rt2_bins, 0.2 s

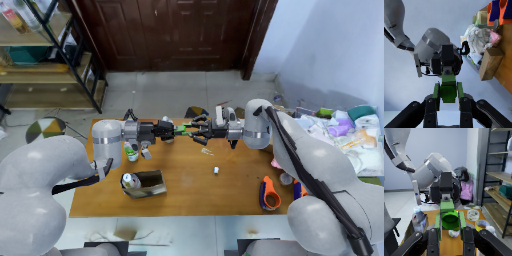R 472 -14 348, 1 100 0, 100 -1 0, 31. L 466 2 347, -2 -100 1, 0 -1 -100, 31. Camera 64 -24 1108, 48 -2 -88, -2 -100 2

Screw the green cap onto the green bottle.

0 126 128 127 128 128 130 85 128 129 128 129 128 128 198
